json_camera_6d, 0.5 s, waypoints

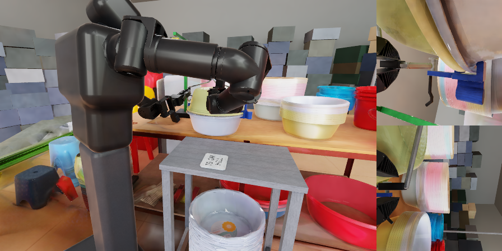R 258 -159 972, 65 -21 73, 76 18 -62, 30. L -1 -217 1195, 61 -54 59, -76 -18 62, 12. Camera 360, 0 -96 -28
{"right": {"position": [0.258, -0.159, 0.972], "rotation": [0.004, -0.961, -0.276, 0.763, 0.182, -0.621], "gripper": 0.030}, "left": {"position": [-0.001, -0.217, 1.195], "rotation": [0.230, 0.824, 0.517, -0.762, -0.178, 0.623], "gripper": 0.012}}

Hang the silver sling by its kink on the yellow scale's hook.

{"right": {"position": [0.266, -0.163, 0.979], "rotation": [0.004, -0.961, -0.276, 0.768, 0.180, -0.615], "gripper": 0.000}, "left": {"position": [-0.002, -0.215, 1.194], "rotation": [0.230, 0.826, 0.515, -0.761, -0.177, 0.625], "gripper": 0.000}}
